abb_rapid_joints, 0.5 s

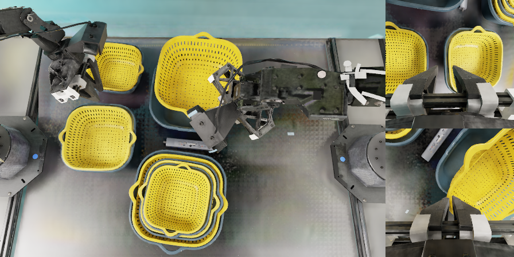R joints -8 3 16 -12 61 -42, 97 -81 156, 21 14 -97, 75 61 25, 2. L joints 50 -12 44 -34 59 67, 140 226 123, -26 -40 -88, -96 3 27, 28. Camera -129 12 716, 29 -2 -96, 2 -100 3
T_ROB_R: MoveAbsJ [-7.8,3.3,16.3,-12.1,61.0,-41.9], vmax, fine, tool0;
T_ROB_R: g_MoveTo 2.1;
T_ROB_L: MoveAbsJ [50.4,-12.3,44.3,-33.7,59.0,67.3], vmax, fine, tool0;
T_ROB_L: g_MoveTo 27.6;

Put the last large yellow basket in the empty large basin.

T_ROB_R: MoveAbsJ [-7.2,3.4,16.0,-12.7,60.6,-41.4], vmax, fine, tool0;
T_ROB_R: g_MoveTo 0.0;
T_ROB_L: MoveAbsJ [50.3,-11.9,45.5,-34.2,58.7,68.1], vmax, fine, tool0;
T_ROB_L: g_MoveTo 27.7;
